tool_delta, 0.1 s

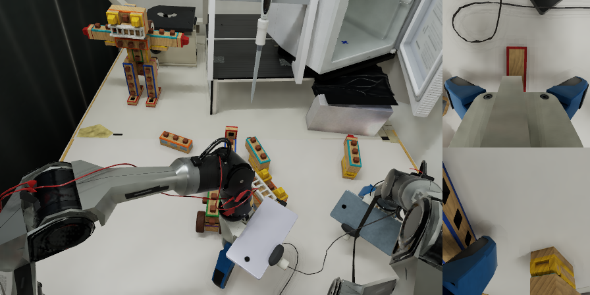R 443 681 421, 33 87 38, -75 0 66, 65. L 85 691 278, 25 96 -14, -59 3 -81, 52. Camera 705, 4 75 66, 100 -5 0

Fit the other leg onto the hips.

R500500500500500500497 L500500500500500500497
